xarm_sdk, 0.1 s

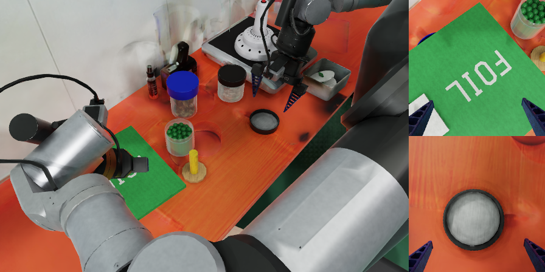R 309 -160 73, 1 43 -90, 100 0 1, 103. L 439 321 183, 37 -44 -82, -77 -64 0, 103. Camera 42 528 772, 38 -51 -77, -80 -59 0
right.set_servo_cartesian([309.4, -160.1, 73.4, 179.3, -25.3, 90.3])
right.set_gripper_position(844)
left.set_servo_cartesian([439.0, 320.6, 182.6, -179.9, -35.0, -50.4])
left.set_gripper_position(847)

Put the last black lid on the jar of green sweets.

right.set_servo_cartesian([304.7, -148.9, 36.1, 179.9, -25.3, 90.0])
right.set_gripper_position(850)
left.set_servo_cartesian([438.9, 320.5, 182.5, -179.9, -35.0, -50.4])
left.set_gripper_position(850)
